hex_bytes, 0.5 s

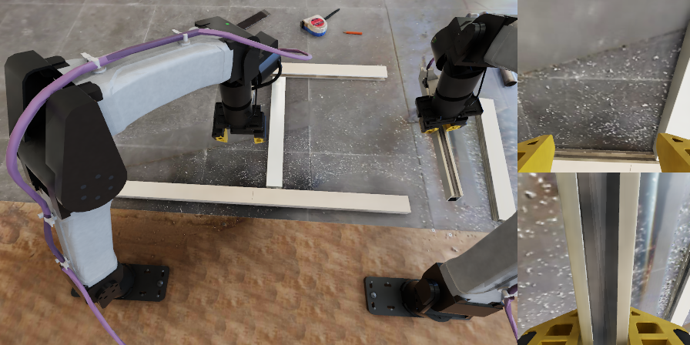R 412 481 300, 37 93 -6, 92 -38 -7, 18. L -55 484 282, -3 100 -5, 100 3 -3, 63. Camera 566, -2 93 37, 100 3 0

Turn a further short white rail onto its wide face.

8A266676360D81E7D6FFF82D5427EA7EE8397E15F9
